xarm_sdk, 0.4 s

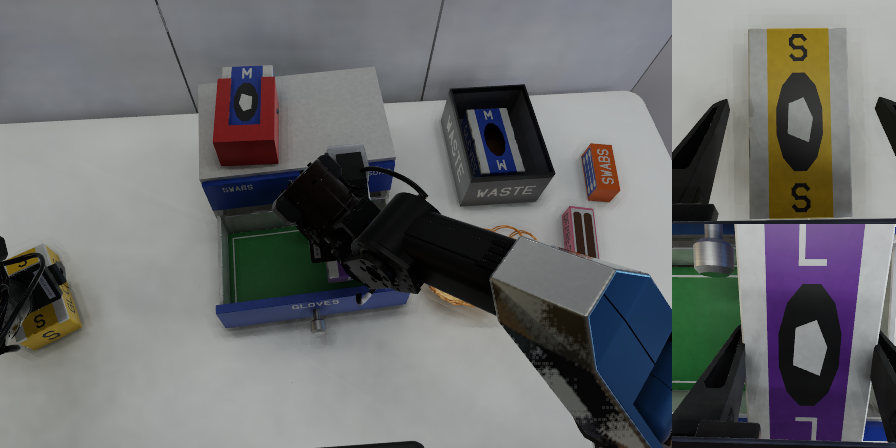R 345 -39 108, 57 5 -82, 9 -100 0, 68. L 307 396 64, 60 30 -74, 45 -89 1, 94. Camera 43 -8 686, 47 -2 -88, -5 -100 0
right.set_servo_cartesian([344.8, -39.2, 107.9, -179.9, -35.0, 4.9])
right.set_gripper_position(594)
left.set_servo_cartesian([306.8, 396.0, 64.3, 179.4, -42.2, 27.2])
left.set_gripper_position(820)

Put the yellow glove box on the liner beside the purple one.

right.set_servo_cartesian([340.2, -40.8, 90.8, -180.4, -30.2, 5.1])
right.set_gripper_position(494)
left.set_servo_cartesian([307.2, 399.3, 28.4, 180.3, -40.9, 27.0])
left.set_gripper_position(495)
